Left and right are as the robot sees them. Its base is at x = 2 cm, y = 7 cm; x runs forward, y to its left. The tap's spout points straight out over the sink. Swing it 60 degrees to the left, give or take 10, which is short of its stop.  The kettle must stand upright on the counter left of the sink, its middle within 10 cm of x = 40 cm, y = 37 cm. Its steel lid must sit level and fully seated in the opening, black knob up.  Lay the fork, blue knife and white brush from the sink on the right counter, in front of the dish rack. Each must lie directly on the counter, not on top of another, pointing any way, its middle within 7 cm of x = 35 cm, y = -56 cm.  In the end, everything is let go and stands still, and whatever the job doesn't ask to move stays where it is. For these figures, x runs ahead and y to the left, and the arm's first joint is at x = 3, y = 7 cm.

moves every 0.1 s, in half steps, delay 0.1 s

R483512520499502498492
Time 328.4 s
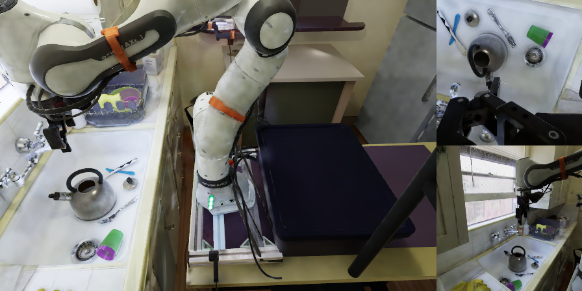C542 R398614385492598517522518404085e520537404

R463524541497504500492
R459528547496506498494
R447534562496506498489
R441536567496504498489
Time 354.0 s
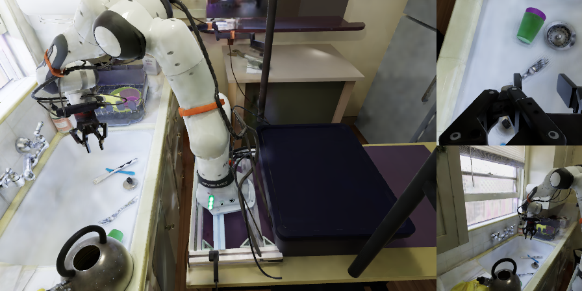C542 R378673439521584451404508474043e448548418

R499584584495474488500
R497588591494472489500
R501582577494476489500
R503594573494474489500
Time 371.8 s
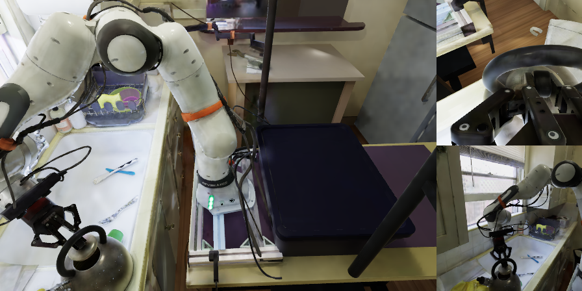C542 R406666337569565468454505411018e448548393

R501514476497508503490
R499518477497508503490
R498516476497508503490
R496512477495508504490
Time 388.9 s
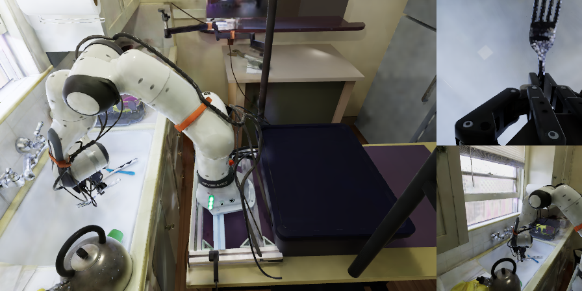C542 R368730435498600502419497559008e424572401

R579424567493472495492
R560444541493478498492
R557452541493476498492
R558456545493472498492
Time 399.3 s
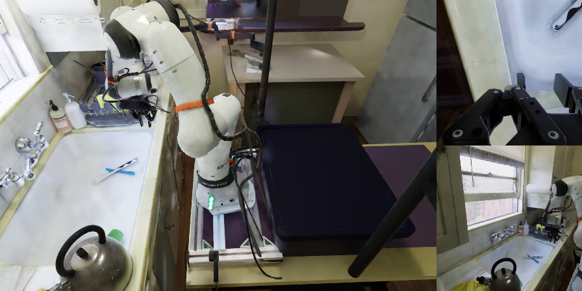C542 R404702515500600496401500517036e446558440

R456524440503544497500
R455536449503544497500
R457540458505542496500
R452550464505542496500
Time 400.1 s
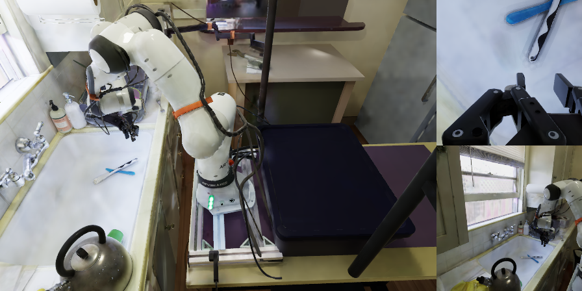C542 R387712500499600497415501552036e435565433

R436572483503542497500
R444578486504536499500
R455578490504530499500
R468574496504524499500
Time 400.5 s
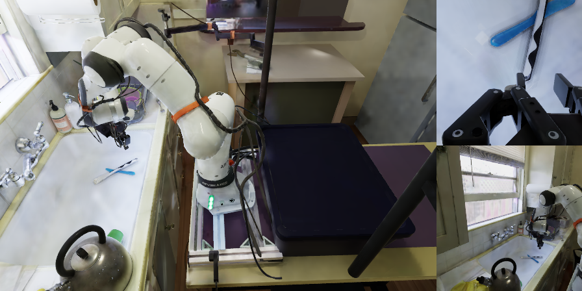C542 R377722496499600498425501566036e428574432

R475564498503520497500
R482548500503516497500
R486540501504514499500
R491532502503510500500
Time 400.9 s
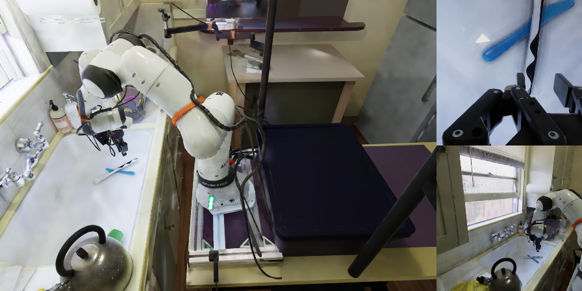C542 R374731496500600498430501572036e424582432

R496528501503508500500
R497524500503506500500
R498522501503506500500
R498520501502506499500
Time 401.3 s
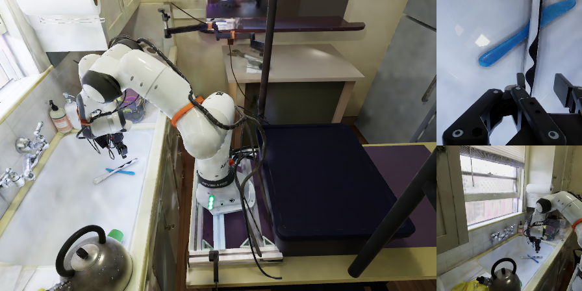C542 R373735496500600499431501573036e422586433

R500520500502506499500
R501516502502506499500
R501512502501506502500
R501506502501506502500
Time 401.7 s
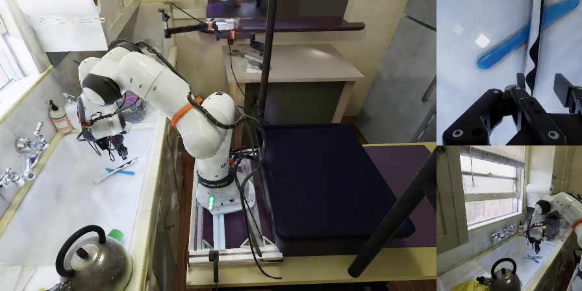C542 R373738496500600499431501573036e421588433

R501502502501506502500
hold
hold
hold
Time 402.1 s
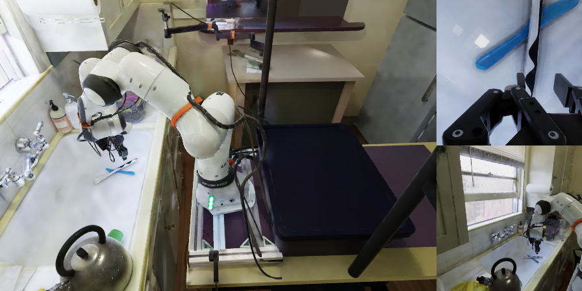C542 R373738496500600499432500573036e421588433

hold
hold
R503500497
R503500497
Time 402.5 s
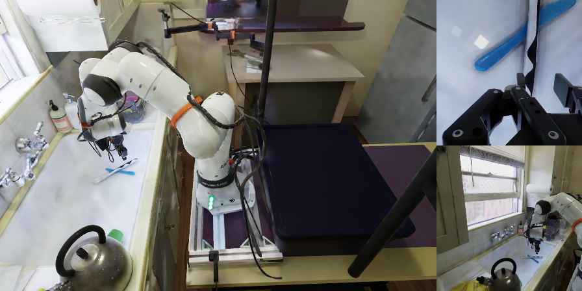C542 R372738496499600500433500574036e421588433

R503500497
R507524499
R511544501
R511546501
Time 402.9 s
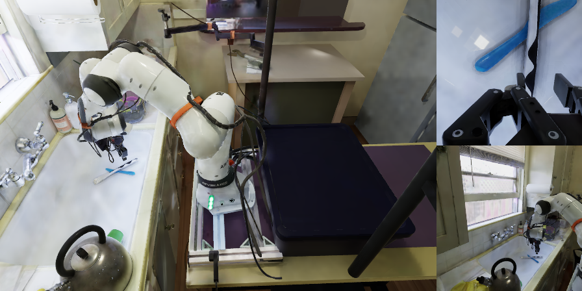C542 R373739496499600500434500575036e421589433

R508552504500500500500
R499548506
R494544508
R489532509
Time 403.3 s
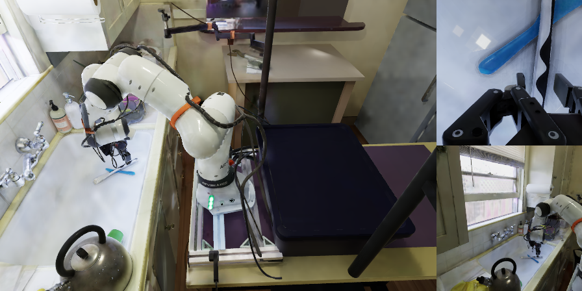C542 R376746495500600500435500576036e421593435

R489528509
R488524507
R488524507
R488524507
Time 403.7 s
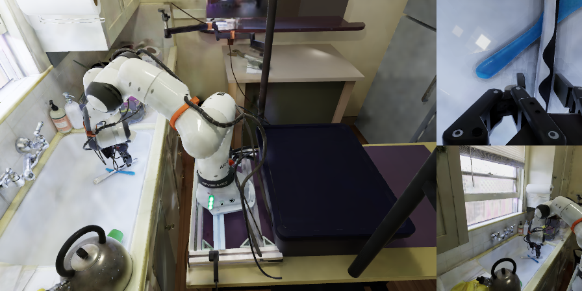C542 R376750495500600500435500576036e420597436

R488520507
R488520507
R489520506
R489516506
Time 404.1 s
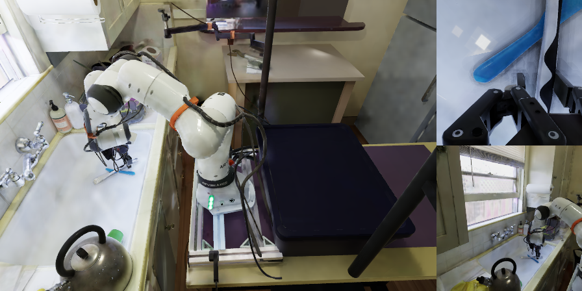C542 R376753495500600500435500576036e420599437

R489512506
R489508506
R489506506
R489504506
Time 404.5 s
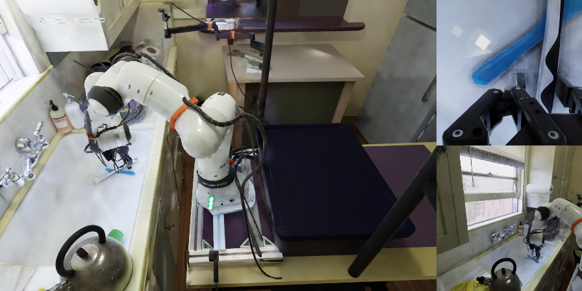C542 R376754495500600500435500576036e420600437

R489504506
R494504505
R495502504500498500464
R498502501499498498464
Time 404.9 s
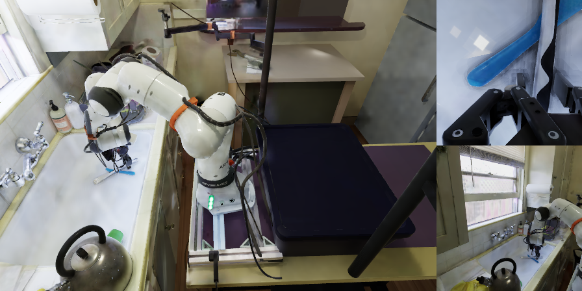C542 R375754496500600500435500576035e419601437

R500500500499500498467
R502498499499500498476
R505500496499500498481
R505500496499500498481
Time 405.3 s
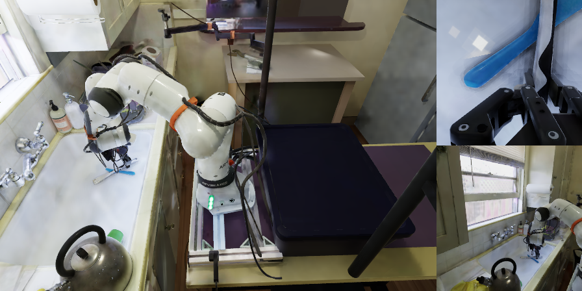C542 R374755496499600500434499575019e419601437

R505500496499500498481
R505500496
R505500496
R505500496
R506500498
R504500499
R504500499
R504500499
R504500499
R503500497
hold
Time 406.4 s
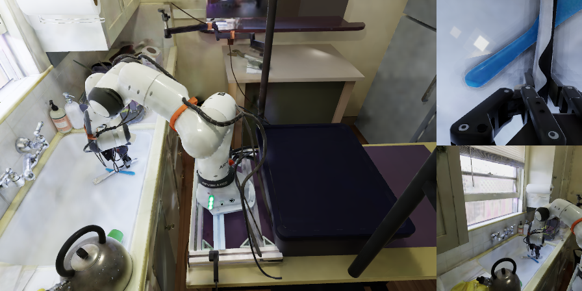C542 R374755496500600500434500575019e419601437

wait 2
R504468499
R504436499
R507400499501496502490
R507366496501492504490
R522342492500482510490
R540330485500474513490
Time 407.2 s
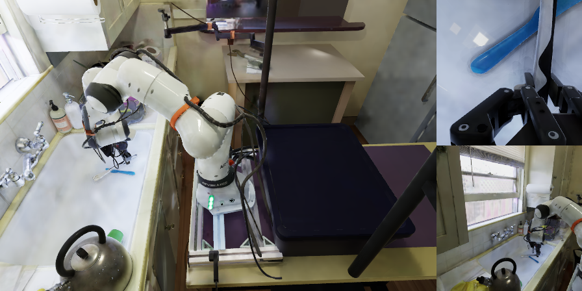C542 R375746497500600501432499574019e421593435

R560332482501464517490
R570336481505458522490
R572356480506452526490
R570372478506450526490
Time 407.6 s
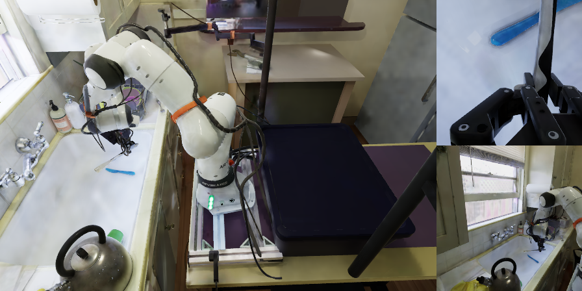C542 R383726496494600500421495561019e429574435

R564390481507448528490
R561402486510448528490
R555414491512448527490
R553420495513448528490
